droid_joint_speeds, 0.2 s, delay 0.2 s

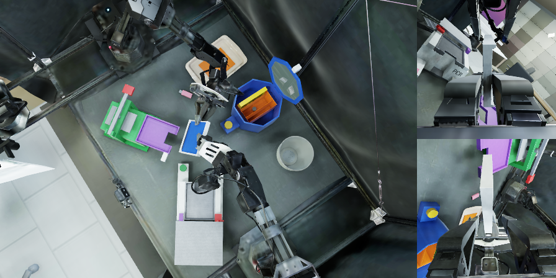R joints -10 -11 25 27 34 -147, 29 -24 233, -13 70 -70, -45 59 67, 35. L joints 37 22 25 -92 87 92, 51 35 190, -77 -64 0, -45 54 71, 9. Camera -63 -163 1283, 10 12 -99, 83 -56 1

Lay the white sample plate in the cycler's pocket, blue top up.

[-0.09, -0.24, 0.00, -0.05, 0.25, 0.04, 0.45, 0.00, 0.01, 0.01, 0.00, 0.00, 0.00, 1.00]
